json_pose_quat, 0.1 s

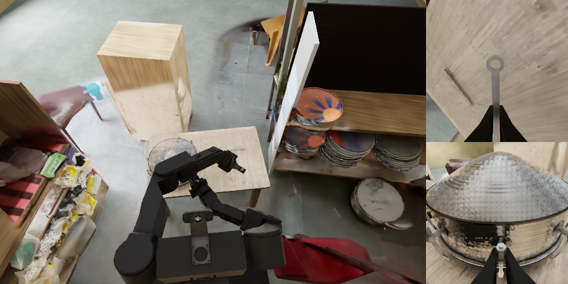R 443 51 82, 81 54 -22, 55 -84 -1, 9. L 513 -177 78, 32 -29 -90, -67 60 -43, 7. Camera -161 -36 1281, 57 -4 -82, -10 -100 -2
{"right": {"position": [0.443, 0.051, 0.082], "rotation": [0.182, -0.750, -0.221, -0.596], "gripper": 0.009}, "left": {"position": [0.513, -0.177, 0.078], "rotation": [0.091, -0.400, 0.889, -0.202], "gripper": 0.007}}

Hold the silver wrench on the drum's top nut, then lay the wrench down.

{"right": {"position": [0.441, 0.043, 0.061], "rotation": [0.168, -0.764, -0.221, -0.582], "gripper": 0.000}, "left": {"position": [0.508, -0.177, 0.055], "rotation": [0.088, -0.399, 0.892, -0.195], "gripper": 0.000}}
